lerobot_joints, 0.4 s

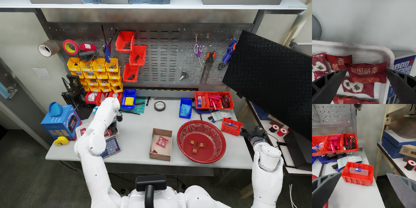R joints -143 -30 176 -104 74 59 4, 397 -638 260, 84 -28 -47, -32 -95 0, 77. L joints -36 -73 65 -55 -57 35 -74, 543 299 114, 4 21 -98, -90 -42 -13, 64. Camera -126 -18 1120, 67 -3 -74, -6 -100 -2
{"right_j1.pos": -143.3, "right_j2.pos": -29.6, "right_j3.pos": 176.5, "right_j4.pos": -104.0, "right_j5.pos": 74.0, "right_j6.pos": 59.4, "right_j7.pos": 3.7, "right_grip.pos": 100, "left_j1.pos": -35.5, "left_j2.pos": -72.7, "left_j3.pos": 65.3, "left_j4.pos": -55.2, "left_j5.pos": -57.2, "left_j6.pos": 35.1, "left_j7.pos": -73.9, "left_grip.pos": 83}

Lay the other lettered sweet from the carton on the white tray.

{"right_j1.pos": -143.3, "right_j2.pos": -29.6, "right_j3.pos": 176.5, "right_j4.pos": -104.0, "right_j5.pos": 74.0, "right_j6.pos": 59.4, "right_j7.pos": 3.7, "right_grip.pos": 100, "left_j1.pos": -37.2, "left_j2.pos": -73.6, "left_j3.pos": 65.7, "left_j4.pos": -53.7, "left_j5.pos": -56.5, "left_j6.pos": 34.4, "left_j7.pos": -77.1, "left_grip.pos": 100}
